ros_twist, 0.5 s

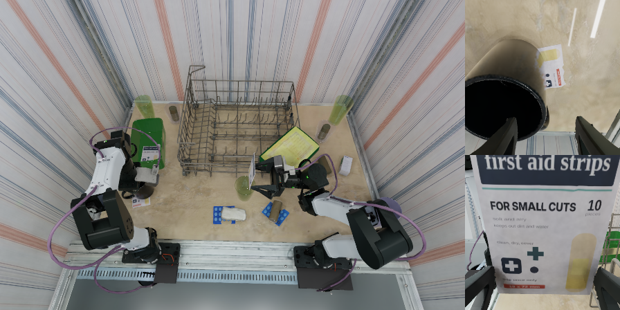R 197 -49 251, -1 99 11, 100 1 -2, 74. L 214 384 123, -4 9 -99, -99 -11 3, 44. Camera -165 10 952, 54 1 -84, 2 -100 0

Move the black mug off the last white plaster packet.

right_twist: {linear: {x: 0.001, y: 0.000, z: 0.000}, angular: {x: 0.00, y: 0.00, z: -0.01}}
right_gripper: {position: 0.069}
left_twist: {linear: {x: 0.000, y: 0.000, z: 0.000}, angular: {x: 0.01, y: 0.00, z: 0.01}}
left_gripper: {position: 0.044}
